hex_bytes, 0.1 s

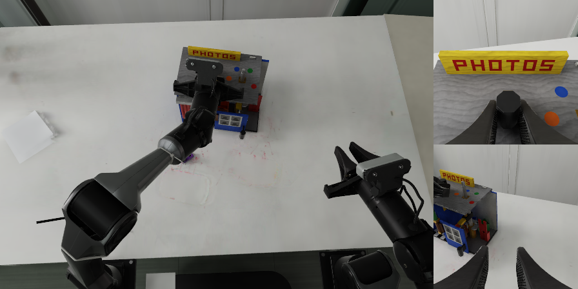R 262 653 227, -28 38 88, 95 1 30, 25. L -6 757 465, 11 49 86, 99 0 -13, 18. Camera 957, 1 94 35, 100 -1 0

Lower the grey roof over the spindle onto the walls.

800800800800800800BFF8118097F17F38107F5B25
